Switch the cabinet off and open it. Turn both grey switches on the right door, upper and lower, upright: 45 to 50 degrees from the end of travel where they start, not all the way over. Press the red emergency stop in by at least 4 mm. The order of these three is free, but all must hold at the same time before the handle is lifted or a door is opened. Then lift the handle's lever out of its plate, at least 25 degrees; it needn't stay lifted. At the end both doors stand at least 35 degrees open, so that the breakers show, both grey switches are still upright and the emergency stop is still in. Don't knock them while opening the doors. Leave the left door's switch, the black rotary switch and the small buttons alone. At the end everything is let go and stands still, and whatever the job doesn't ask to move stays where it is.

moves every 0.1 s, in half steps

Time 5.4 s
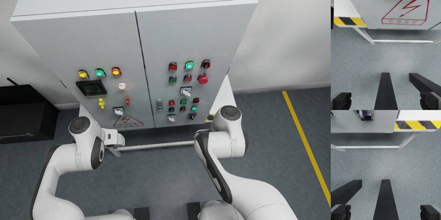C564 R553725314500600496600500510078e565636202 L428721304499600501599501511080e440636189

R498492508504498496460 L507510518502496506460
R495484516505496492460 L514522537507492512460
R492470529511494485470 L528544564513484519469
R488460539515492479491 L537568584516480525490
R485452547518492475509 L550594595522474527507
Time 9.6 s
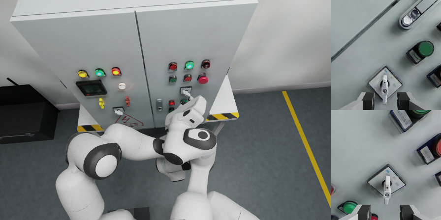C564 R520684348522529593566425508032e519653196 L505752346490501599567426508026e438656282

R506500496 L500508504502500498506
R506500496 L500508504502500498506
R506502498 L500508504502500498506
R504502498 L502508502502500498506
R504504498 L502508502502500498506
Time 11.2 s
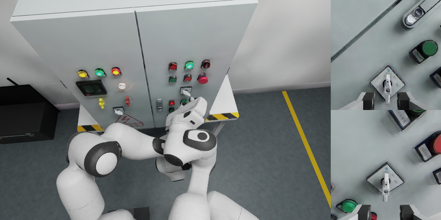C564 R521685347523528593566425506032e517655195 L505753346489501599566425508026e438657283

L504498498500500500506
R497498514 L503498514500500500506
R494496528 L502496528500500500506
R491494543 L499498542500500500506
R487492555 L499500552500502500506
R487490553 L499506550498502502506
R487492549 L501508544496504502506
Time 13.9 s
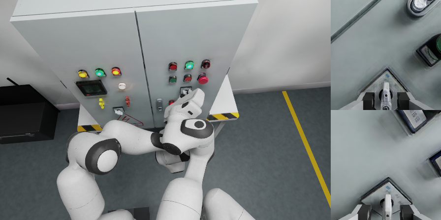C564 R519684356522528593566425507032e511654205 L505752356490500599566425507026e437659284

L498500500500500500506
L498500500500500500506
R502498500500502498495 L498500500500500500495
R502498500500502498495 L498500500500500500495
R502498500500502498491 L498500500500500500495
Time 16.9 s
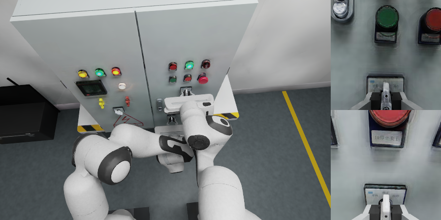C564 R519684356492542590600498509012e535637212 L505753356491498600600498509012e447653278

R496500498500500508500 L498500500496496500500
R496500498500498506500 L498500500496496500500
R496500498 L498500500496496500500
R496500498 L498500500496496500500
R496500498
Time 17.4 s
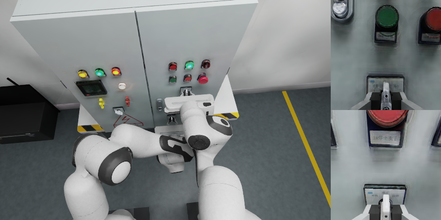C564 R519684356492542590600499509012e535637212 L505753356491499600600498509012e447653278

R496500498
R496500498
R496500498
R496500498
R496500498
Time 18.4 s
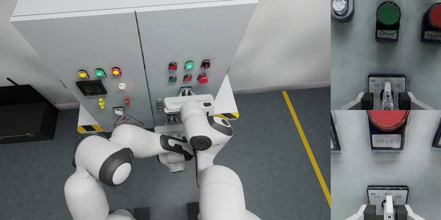C564 R519683356489541590599502511021e535637213 L504753356489500599599498511028e448653277

R509500487 L504498496
R512496473 L504498496
R521484455496504496500 L503494480
R528474440496504494500 L504492464498502500500
R540456433494504492500 L499474444488502499500
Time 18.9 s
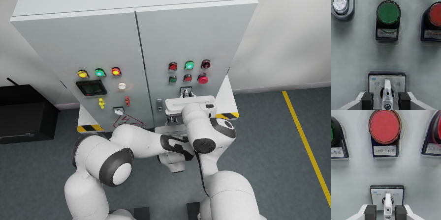C564 R520679352487542590599504512020e546636208 L505754355488502599599498512028e448651276

R552440435494506492500 L492454428478502499500
R565428444493506490500 L478426431470504498500
R573422453493506490500 L462406438464504500500
R570428472492504493500 L447398453462504502500
R565436486492504493500 L440398462462504504500
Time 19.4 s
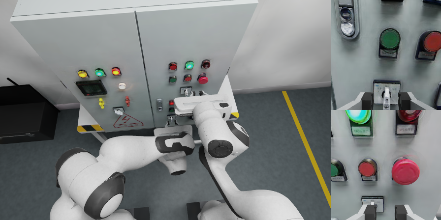C564 R529664346488543589599503511020e572639198 L504743348490528595599496511028e447638256

R550454505492504493500 L436404468464504504500
R535470520492504493500 L436412472462502506500
R522488527492504493500 L437418482462502506500
R512500531492504493500 L438420494460500506500
R508508532492504493500 L442434508466500506500
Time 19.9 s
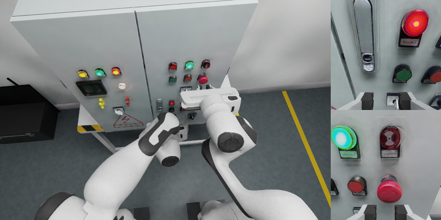C564 R534658348489544589599502511020e578639198 L498727345493551586599496510028e450631231

R508510530492502495500 L447448515470502508500
R508508528494502494500 L453472521478502507500
R507506524494502494500 L459490521481502509500
R507506520496502496500 L465504520487500509500
R507506518496502496500 L469514518489500509500
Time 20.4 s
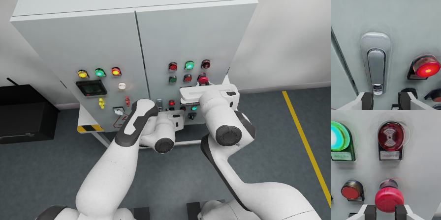C564 R533658352490545589599501511020e577637202 L493715350494562578599496510028e451631225

R507506516496502496500 L475522510493500508500
R507506516 L478528503493500508500
R507504516 L480532499493500508500
R507504516 L480532499493500508500
R507504516 L480532499493500508500
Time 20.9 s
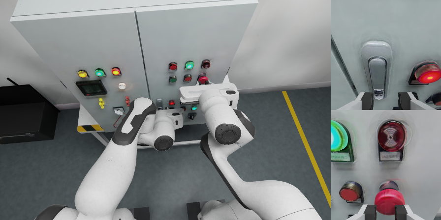C564 R533658353490545589599501510020e576637203 L493714352494562578599497510028e450631226

R507504516 L480532499493500508500
R507504516 L480532499492500506500
R507504514 L480532499492498506500
R509504511 L480534499494498506500
R509504509 L480534499495500508500
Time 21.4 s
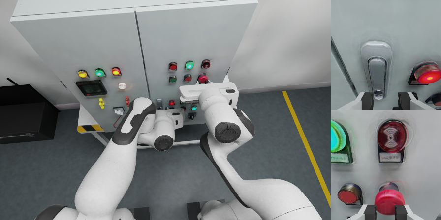C564 R533658354490546588599501510020e576636204 L493714352494562578599497510028e450631226

R508504507 L480534499495500508500
R508504507 L480532499495500508500
R508504507 L480532499495500508500
R508504507 L480532499495500508500
R508504507 L480532497495500508500
R508504507 L480532497495500508500
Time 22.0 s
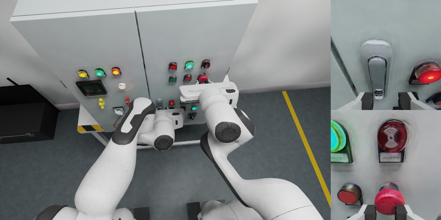C564 R533658354490546588599501511020e576636204 L493715352494563578599497510028e450631226

R508504507 L480530497495498508500
R508504507 L482526497497498508500
R508504507 L482524497497498508500
R508504507 L482524497497498508500
R508504507 L482524497497498508500
R508504507 L482524497497498508500
R508504507 L482522497497498508500
R508504507 L482522497497498508500
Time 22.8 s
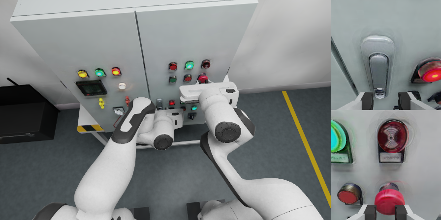C564 R533658354490546588599501511020e576636204 L492716352494564577600497509028e450631227

R508504507 L484522497496498506500
R508504507 L486520495498498506500
R508504507 L488518495498498506500
R508504507 L488516495498498506500
R508504507 L488516495498498506500
R508504507 L488516495498498506500
R508504507 L488516495498498506500
R508504507 L488516495498498506500
R508504507 L490514495498498506500
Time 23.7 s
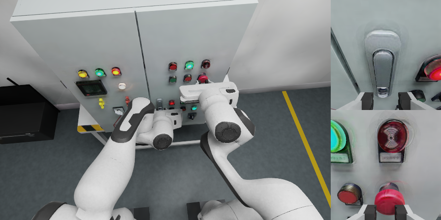C564 R533658354490546588599501511020e576636204 L491717352494564576599498510028e450631228

R508504507 L494512496
R508504507 L498506498
R508504507
R508504507
R508504507
R508504507 L498502506
R509504509 L497504514
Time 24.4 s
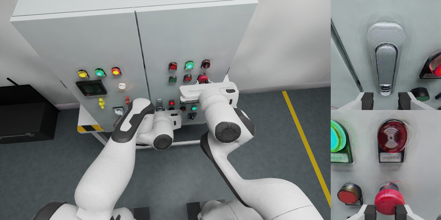C564 R533658354490546588599501511020e576636204 L490718352492565576599500511028e450631228

R509504509 L497502516
R509504511 L499500520
R509504511 L503496520
R509504511 L505496520
R509504511 L507494518
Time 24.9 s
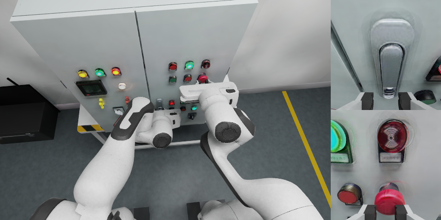C564 R533658354490546588599501511020e576636204 L489719353491565576599501511028e449631230

R509504511 L507494516
R509504511 L507494516
R509504511 L507494516
R509504511 L505494516
R509504511 L505496514
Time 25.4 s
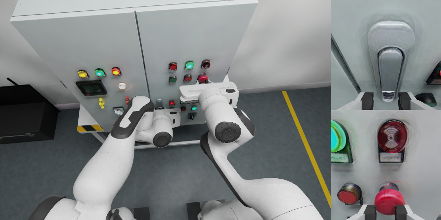C564 R533658354490546588599501511020e576636204 L489719354491565576599501511028e448631231

R509504511 L505496514
R509504511 L505496514
R509504511 L507494514
R509504511 L507494512
R509504511 L507494512
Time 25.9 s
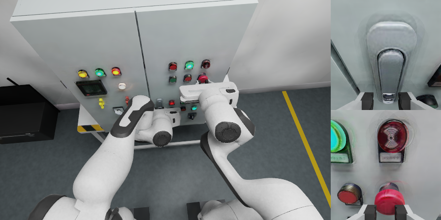C564 R533658354490546588599501511020e576636204 L489719355491565576599501510028e448631232

R509504511 L507494510
R509504511 L505494510
R509504511 L505494510
R509504511 L505494510
R509504511 L505494510
R509504511 L507494510
R509504511 L507494510
R509504511 L507494510
R509504511 L507494510
R509504511 L507494510
R509504511 L506492506502500498496
R509504511 L508492502
R509504511 L510490497
R509504511 L506490496
R509504511 L504492496
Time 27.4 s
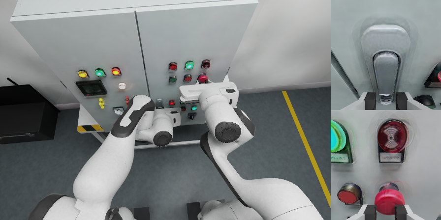C564 R533658354490546588599501511020e576636204 L490719355492565576600501510022e448631232

R509504511 L504492496
R509504511 L504492498
R509504511 L504492500
R509504511 L504492500
R509504511 L502492502
R509504511 L502492504
R509504511 L502492504
R509504511 L502492506
R509504511 L502492506
R509504511 L502492506
R509504511 L502492506
R509504511 L502492506
R509504511 L502492506
R509504511 L502492506
R509504511 L502492506
R509504511 L502492506
R509504511 L502492506
R509504511 L502492506
R509504511 L502492506
R509504511 L502492506
R509504511 L502492506
R509504511 L502492506
R509504511 L502494506502500498492
R509504511 L500496506502500498492
R509504511 L500496506502498498487
R509504511 L502496506502500498489
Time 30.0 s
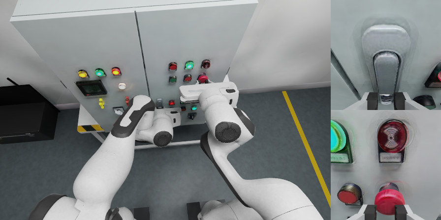C564 R533658354490546588599501511020e576636204 L490719355491565576599501510018e448631232

R509504511 L502496498502500498493
R509504511 L503496492502500498493
R509504511 L505494482502500498493
R509504511 L504492474
R509504511 L506490466
R509504511 L506486460
R509504511 L507484457
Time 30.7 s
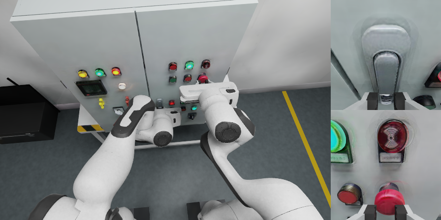C564 R533658354490546588599501511020e576636204 L490719355491565576599501510018e448631232

R509504511 L507484453
R507504512 L507484455
R507504514 L505484458
R507504514 L506484460
R507504514 L506484462
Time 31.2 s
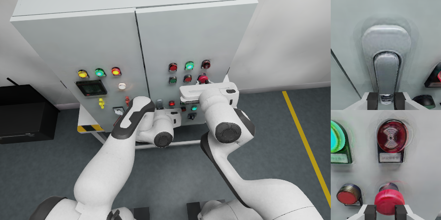C564 R533658353490546588599501511020e577637204 L490719354491565576599501511018e449631230

R507504514 L506484464
R507504514 L506484464
R507504514 L506484464
R507504514 L506484464
R507504514 L506484464
R507504516 L506484466
R505504516 L504484470
R505504518 L504484472
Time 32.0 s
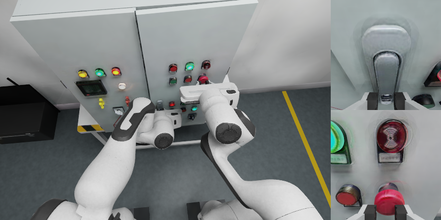C564 R534658353490546588599501511020e577637204 L490719352491565575599501511018e449631229

R505504518 L504484474
R505504518 L504484474
R505504518 L504484474
R505504518 L504484474
R505504518 L504484474
R505504518 L504484474
R505504518 L504484474
R505504518 L504484474
R505504518 L504484474
R505504518 L504484474
R505504518 L504484474
R505504518 L504484474
R505504518 L504484474
R505504518 L504484474
R505504518 L504484474
R505504518 L504484474
R505504518 L504484474
R505504518 L504484474
R505504518 L504484474
R505504518 L504484474
R505504518 L504484474
R505504518 L504484474
R505504518 L504484474
R505504518 L504484474
R505504518 L504484474
R505504518 L504484474
R505504518 L504484474
R505504518 L504484474
R505504518 L504484474
R505504518 L504484474
R505504518 L504482474
R505504518 L504484474
R505504518 L504484474
R505504518 L504484474
R505504518 L504484474
R505504518 L504484474
R505504518 L504482474
R505504518 L504482474
R505504518 L504482472
R505504518 L504482472
R505504518 L504482474
R505504518 L504482474
R505504518 L504482474
R505504518 L504482474
R505504518 L504482474
R505504518 L504482474
R505504518 L504482474
R505504518 L505482476
R505504518 L505482476
R505504518 L505482476
R505504518 L505482476
R505504518 L505482476
R505504518 L505482476
R505504518 L505482476
R505504518 L505482476
R505504518 L505482476
R505504518 L505482476
R505504518 L505482476
R505504518 L503488488502504500514
R505504518 L502494500502504500511
R505504518 L500490500502504500509
R507504516 L496492500
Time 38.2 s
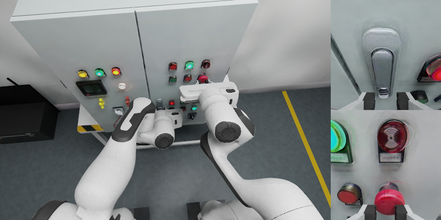C564 R533658354490546588599501511020e576636204 L491717353491564576599500511025e449631228

R507504512 L494496500
R507504512 L492498502
R507504512 L492502504
R507504512 L490504507
R507504512 L490506507
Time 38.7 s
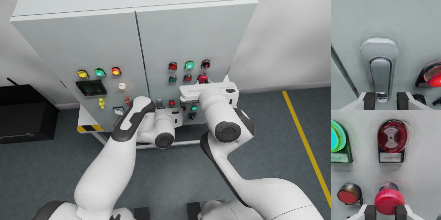C564 R533658354490546588599501511020e576636204 L491716353492564577599500511025e449631228

R507504512 L491508509
R507504512 L491510509
R507504512 L491512509
R507504512 L489512509
R507504512 L489512509
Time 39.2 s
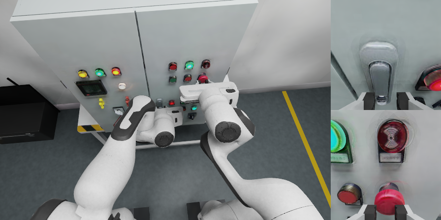C564 R533658354490546588599501511020e576636204 L491715354492564577599499511025e449631229

R507504512 L489512509
R507504512 L489510509
R507504512 L489510509
R507504512 L489512509
R507504512 L488512507
R507504512 L488512507
R507504512 L488512507
R507504512 L488512507
R507504512 L488512507
R507504512 L488512507
R507504512 L488512507
R507504512 L488512507
R507504512 L488512507
R507504512 L488512507
R507504512 L488512507
R507504512 L488512507
R507504512 L488512507
R507504512 L488512501
R507504512 L488514495
R507504512 L488516495
R507504512 L486516493
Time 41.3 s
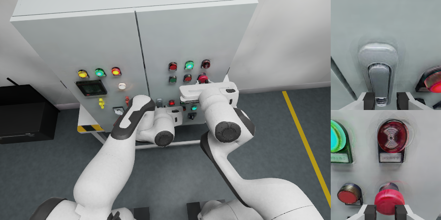C564 R533658354490546588599501511020e576636204 L491715355492564577599500510025e449631230

R507504512 L486516493
R507504512 L488516493
R507504512 L488516493
R507504512 L488516493
R507504512 L488516493
R507504512 L488516493
R507504512 L490514495
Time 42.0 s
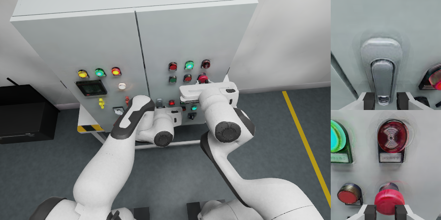C564 R533658354490546588599501511020e576636204 L490717354492564576599501510025e449631230

R507504512 L494508494
R507504512 L498502496
R507504512
R507504512 L500496498
R507504512 L500496498
R507504512 L500496498
R507504512 L500496498
R507504512 L500496498
R507504512 L500496498
R507504512 L500496498
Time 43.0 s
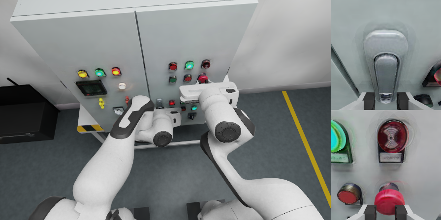C564 R533658354490546588599501511020e576636204 L490718354492565576600501510025e448631231

R507504512 L500498498
R507504512
R507504512
R507504512 L500496498
R507504512 L500494500
R507504512 L498494502
R507504512 L498496504
R507504512 L498496504
R507504512 L500496506
R507504512 L500496506
R507504512 L500496508
R507504512 L500496508
R507504512 L501496510
R507504512 L502496508
R507504512 L502496508
R507504512 L504496508
R507504512 L504496508
R507504512 L504496508
R507504512 L504496508
R507504512 L504496508
R507504512 L502496508
R507504512 L502498508
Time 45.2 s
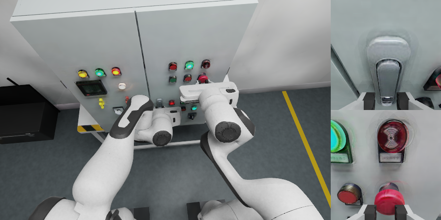C564 R533658354490546588599501511020e576636204 L489717355492564576599501510025e448631230

R507504512 L502500506
R507504512 L502500506
R507504512 L502500506
R507504512 L502500506
R507504512 L502500506
R507504512 L502500506
R507504512 L502500506
R507504512 L502500506
R507504512 L502500506
R507504512 L502500506500500500492
R507504512 L504500506500500500492
R507504512 L504500506500500500486
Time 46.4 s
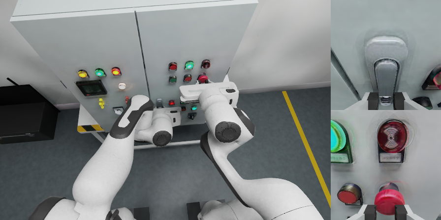C564 R533658354490546588599501511020e576636204 L490717355493564576600500509017e448631230

R507504512 L500500500500500500489
R507504512 L500500500500500500493
R507504512 L500500500500500500493
R507504512 L500500500500500500493
R507504512 L500500496
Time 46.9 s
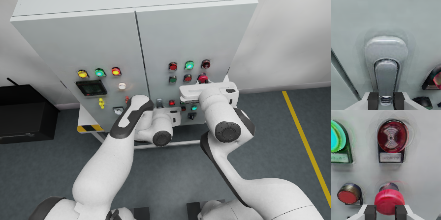C564 R533658354490546588599501511020e576636204 L490717355493564576600500509017e448631230

R507504512 L502500494
R507504512 L501498486
R507504512 L503498480
R507504512 L502494472
R507504512 L504492466
R507504512 L504490462
R507504512 L504488460
R507504512 L504488464
R507504512 L502490470
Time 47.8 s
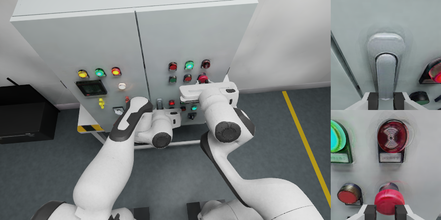C564 R533658354490546588599501511020e576636204 L490717353493565576600500509017e449631228

R507504512 L502490474
R507504512 L503490478
R507504512 L503492478
R507504512 L503492480
R507504512 L503492480
R507504512 L503492480
R507504512 L503492480
R507504512 L503492480
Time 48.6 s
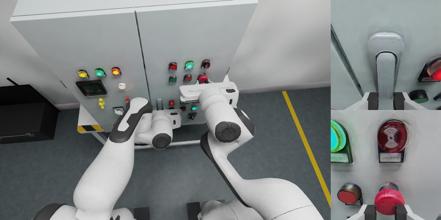C564 R533658354490546588599501511020e576636204 L490716352493565576600500509017e449631227

R507504512 L503492480
R507504512 L501494484
R507504512 L501496490
R507504512 L500498496
R507504512
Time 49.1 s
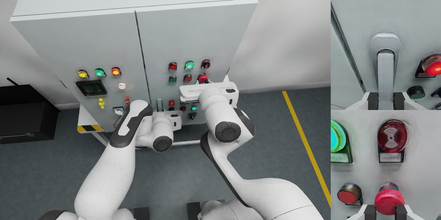C564 R533658354490546588599501511020e577636205 L490715349492564576600501510017e451631224

R507504512
R507504512
R507504512
R506508496494502498524 L500502500500500500524
R505510482492502497524 L500502500500500500524
R496524464486504497515 L494498492496500500519
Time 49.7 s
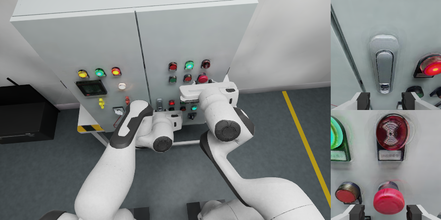C564 R534660354491548587599500510047e577636205 L491715349493564577600501509037e451631222

R474532441482502497500 L487498485492498498500
R450546429480500497500 L466494474488498499500
R433558420478500497500 L452488463484498499500
R425570424478500497500 L423478455482498499500
R424578433480502499500 L401470448482500499500
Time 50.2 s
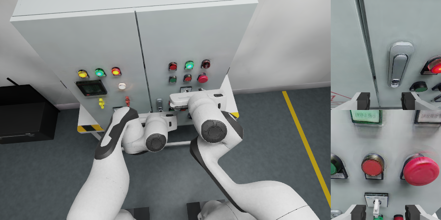C564 R523668348491560580599499512044e578637205 L484710345494570572600499510037e447631214

R422580445482504499500 L383466447484500501500
R423582457482504499500 L374466446484498501500
R422584469482506501500 L371470450484498503500
R420586477484506501500 L373470454484498505500
R421586485486506501500 L371472462488498505500e443526427
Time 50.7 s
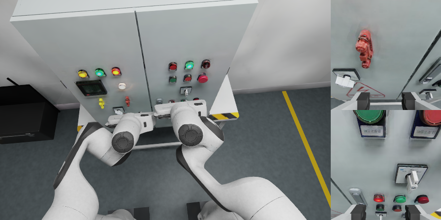C564 R508683343491568573599499513044e574634210 L460699338495573568600498510037e434633198

R419582493488506501500 L372474468490498505500e454526435
R420578505492506500500 L368476478494498504500
R423574517496506502500 L367478486496500506500
R432568530500506502500 L378486502500500506500
R440562542504506502500 L387492515504500506500
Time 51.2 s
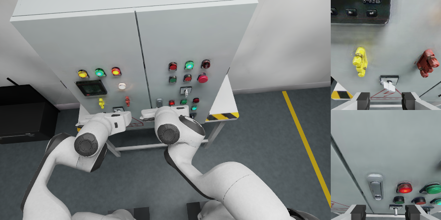C564 R494698345493573568599499512044e564631222 L435691335495571570599498510037e426638188

R457544547506504504500 L418502535508500505500
R469528548508504503500 L441508554512500507500
R483512541506502504500 L464514560506498508500
R488502533506502504500 L476520562501498510500
R491496521506502504500 L482520559495498510500
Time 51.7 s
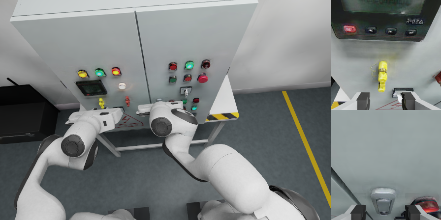C564 R490704353493572569599499511044e558630233 L427690339496565576599495509037e425636191

R493494512506502504500 L483516557495498510500
R494494504504502504500 L483514551495498510500
R496494500 L487514545495498508500
R498496494 L488514537495498508500
R498496494 L490514531495498508500
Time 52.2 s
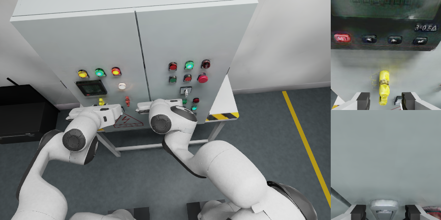C564 R489703356493572569599499511044e557630235 L426690344495565576599497509037e426634197

R498496494 L490514527495498508500
R498496494 L491514525495498508500
R498496494 L491516525495498508500
R498496494 L491516525495498508500
R498496494 L491516525495498508500
R498496494 L491514525495498508500
R498496494 L491514525495498508500
R498496494 L491514523494498506500
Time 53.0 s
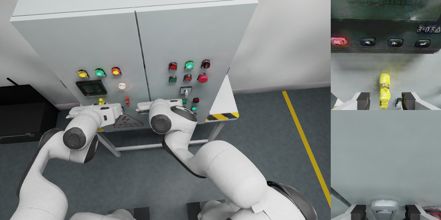C564 R489703356493572569599499511044e557630235 L425690345494565575600498509037e427634198

R498496494 L493514518494498506500
R498496494 L493514516496498504500
R498496494 L493512514496498504500
R498496494 L495512514496498504500
R498496494 L495512514496498504500
R498496494 L495512514496498504500
R498496494 L495512514496498504500
R498496494 L495512514496498504500
R498496494 L495512512496498504500
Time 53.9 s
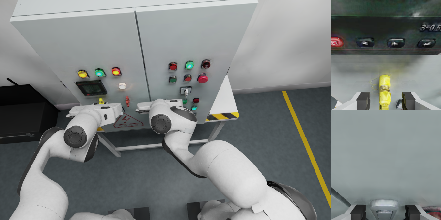C564 R489703356493572569599499511044e557630235 L425691346494566575600499509037e427633199

R498496494 L495510510
R498496494 L496506506
R498496494 L496502502
R498496492
R498496492
